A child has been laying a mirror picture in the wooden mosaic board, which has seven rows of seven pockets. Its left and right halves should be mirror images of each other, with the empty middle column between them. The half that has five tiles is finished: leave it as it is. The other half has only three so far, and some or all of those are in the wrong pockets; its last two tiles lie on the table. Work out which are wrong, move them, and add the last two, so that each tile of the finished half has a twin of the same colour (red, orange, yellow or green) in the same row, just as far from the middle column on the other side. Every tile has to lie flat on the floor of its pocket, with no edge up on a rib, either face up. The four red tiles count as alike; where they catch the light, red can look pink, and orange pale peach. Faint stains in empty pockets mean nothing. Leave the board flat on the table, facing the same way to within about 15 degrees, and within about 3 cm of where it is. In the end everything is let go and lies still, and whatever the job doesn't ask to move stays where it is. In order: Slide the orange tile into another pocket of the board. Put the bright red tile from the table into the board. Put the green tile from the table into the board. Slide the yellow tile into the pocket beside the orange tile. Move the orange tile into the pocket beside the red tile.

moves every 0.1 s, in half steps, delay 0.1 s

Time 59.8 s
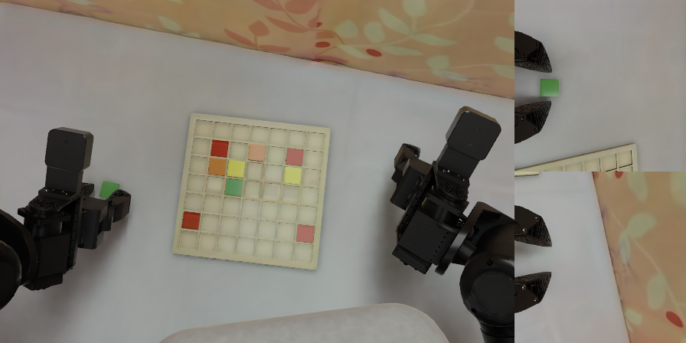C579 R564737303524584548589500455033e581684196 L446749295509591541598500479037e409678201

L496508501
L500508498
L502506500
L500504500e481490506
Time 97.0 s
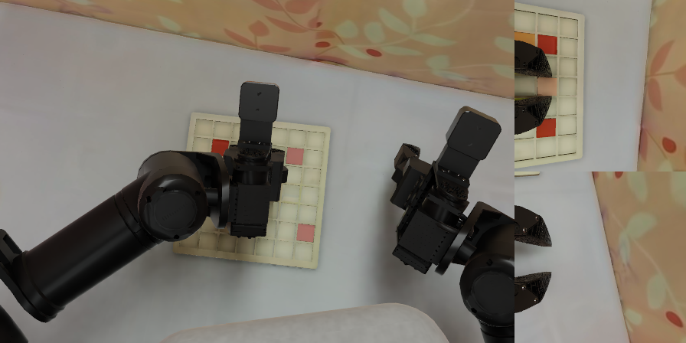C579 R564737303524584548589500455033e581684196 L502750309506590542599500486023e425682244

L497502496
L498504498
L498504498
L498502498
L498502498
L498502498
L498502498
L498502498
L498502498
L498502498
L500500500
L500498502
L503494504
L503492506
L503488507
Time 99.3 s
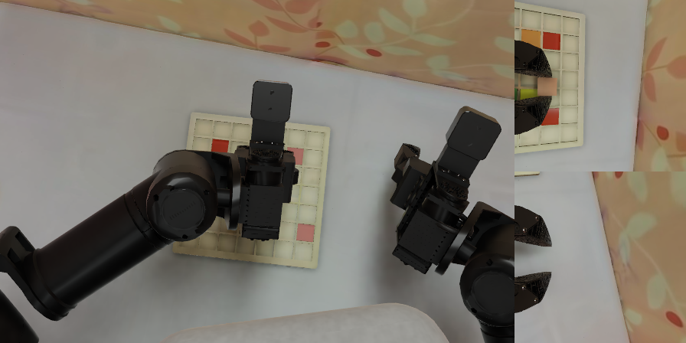C579 R564737303524584548589500455033e581684196 L508745305505591542599501486023e429683244

L534502477
L526504485
L520506488
L519504490
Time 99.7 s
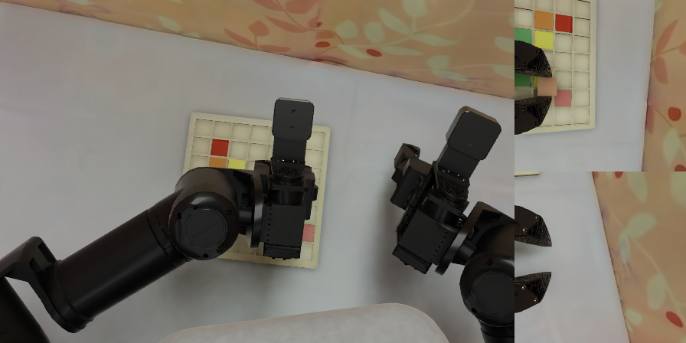C579 R564737303524584548589500455033e581684196 L513747301505591542599501486023e433685242

L517502493
L513500495
L511500496
L511500496
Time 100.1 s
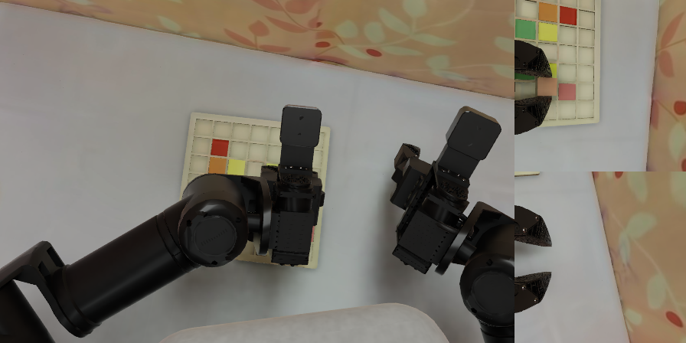C579 R564737303524584548589500455033e581684196 L514748300505591542599501486023e434685242

L511498496
L508498500e498496513
L507500503e496496513
L501500506
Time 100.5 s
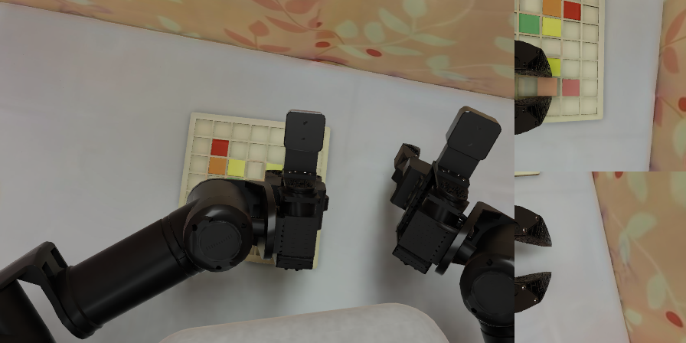C579 R564737303524584548589500455033e581684196 L515749299505591542599501486023e434685242

L503496504
L501494504
L503494506
L503494506
L503496504
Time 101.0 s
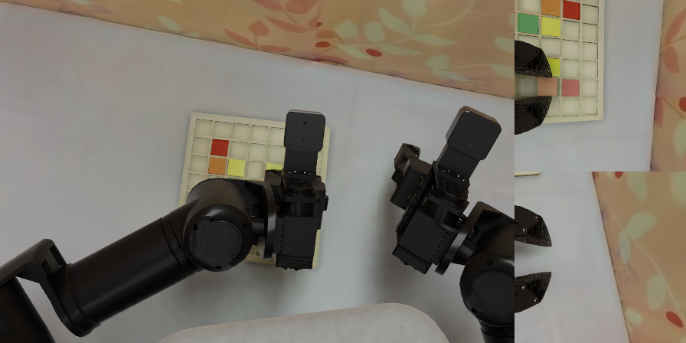C579 R564737303524584548589500455033e581684196 L515749299505591542599501486023e434685242

hold
hold
L502500502
L503502504
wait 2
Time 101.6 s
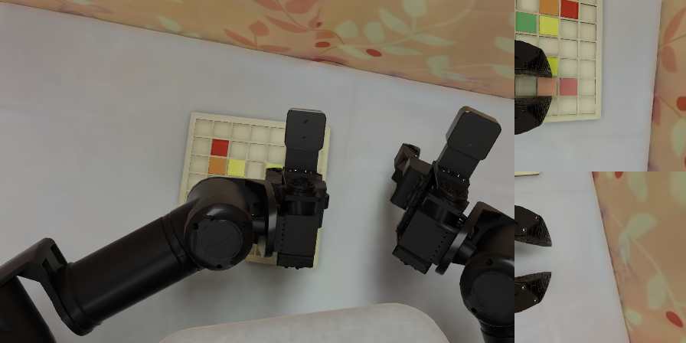C579 R564737303524584548589500455033e581684196 L516749300505591542599501486023e434685243

hold
L500502500
L500504500
Le496496511
Le496496511
L496502501
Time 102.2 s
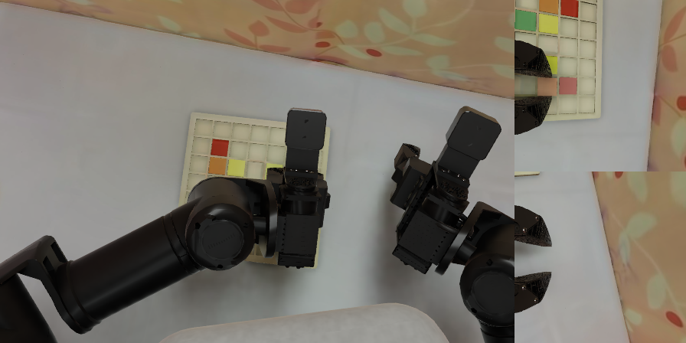C579 R564737303524584548589500455033e581684196 L516749300506590542599500486023e434684243

hold
hold
hold
hold
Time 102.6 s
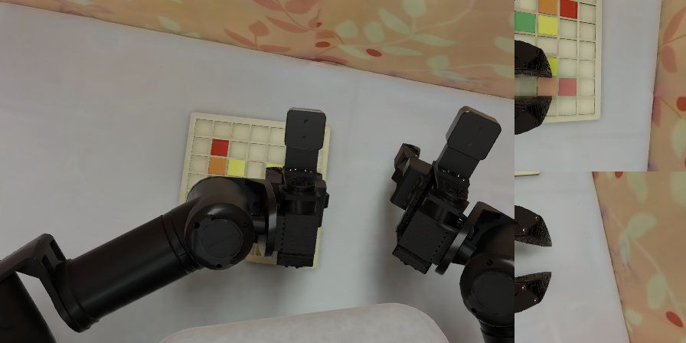C579 R564737303524584548589500455033e581684196 L516749300505591542599501486023e434684244

hold
hold
L500500500500500500514
L500500500500500500510
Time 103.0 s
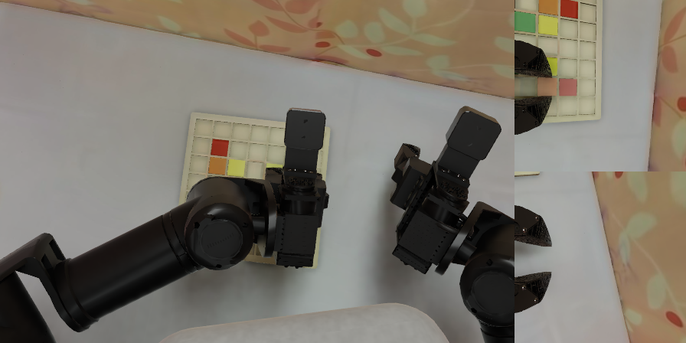C579 R564737303524584548589500455033e581684196 L516749300505591542599501486029e434684244

L500500500500500500507
hold
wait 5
L500492500
L500484500
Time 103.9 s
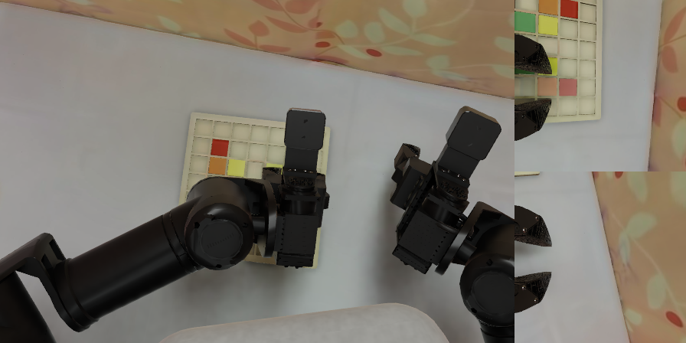C579 R564737303524584548589500455033e581684196 L516749300505591542599501486033e434684244

L502486502
L500494502
hold
hold
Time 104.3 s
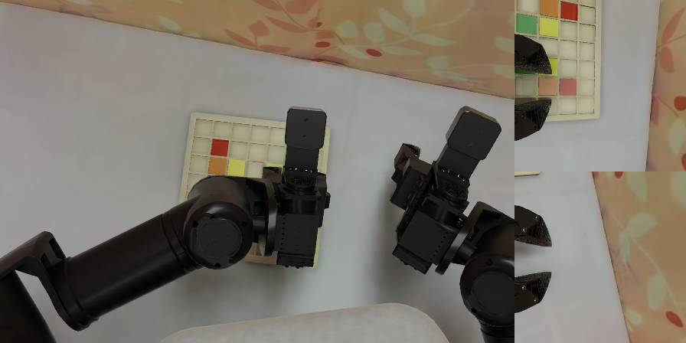C579 R564737303524584548589500455033e581684196 L516747300505591542599501486033e432684244

L493466503506500499500
L483432505512500498500
L471420506516500497500
L460426506516500497500
L453432509516500497500
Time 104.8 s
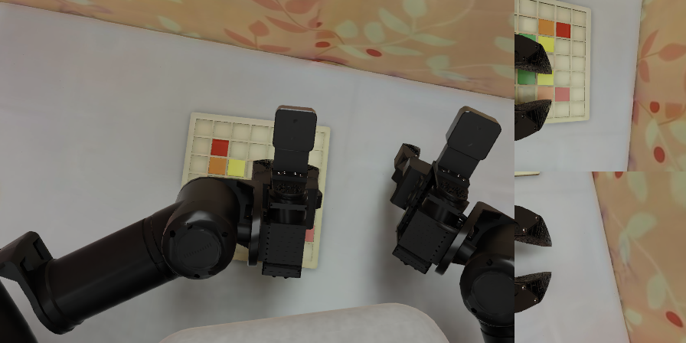C579 R564737303524584548589500455033e581684196 L510733301506586550599500486033e427683243

L447434510518500499500e449492477
L465462507512500500500e472498479
L488488500
hold
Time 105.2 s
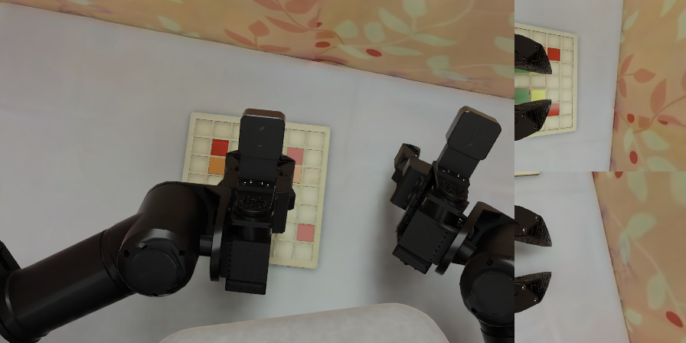C579 R564737303524584548589500455033e581684196 L503725302507582557599501486033e420682241

hold
hold
hold
hold
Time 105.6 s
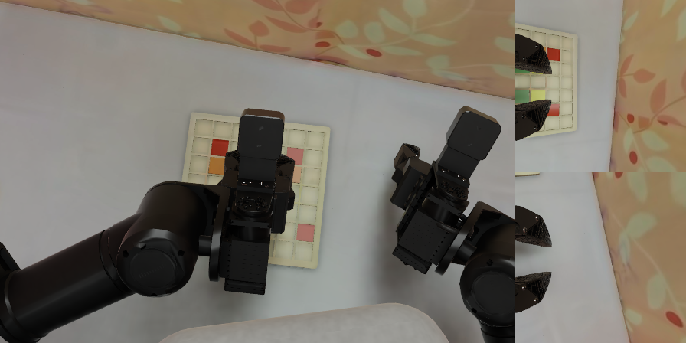C579 R564737303524584548589500455033e581684196 L503725302507582557599501486033e420682240

hold
hold
hold
hold
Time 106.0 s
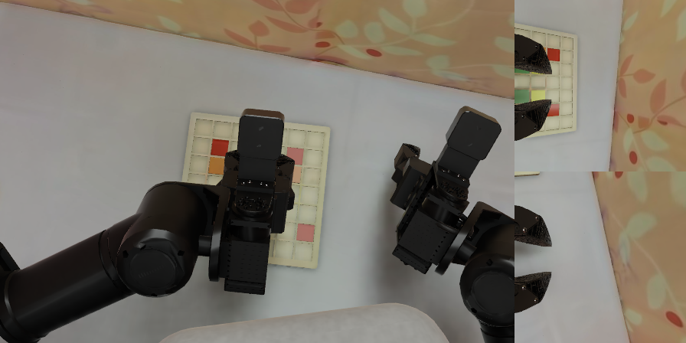C579 R564737303524584548589500455033e581684196 L503725302507582557599501486033e420682240

hold
hold
hold
hold
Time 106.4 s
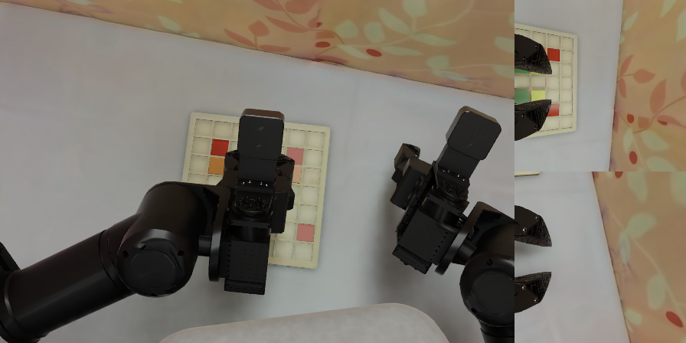C579 R564737303524584548589500455033e581684196 L503725302507582557599501486033e420682240

done
